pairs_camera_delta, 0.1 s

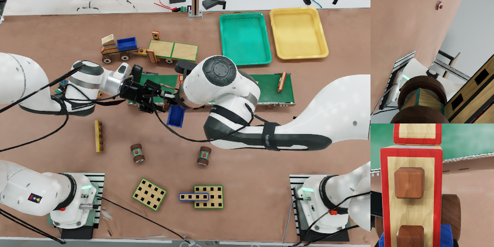R -25 -65 787, -28 12 95, 95 20 25, 53. L -73 -74 842, 93 35 9, 31 -64 -70, 64. Camera 1024, -4 -31 -95

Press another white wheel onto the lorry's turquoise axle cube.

R: rotation rx=+0.1 ry=+0.0 rz=+0.0 grip=-40 | L: position x=-10 y=-3 z=-2 rotation rx=-0.3 ry=+0.0 rz=+0.0 grip=-1
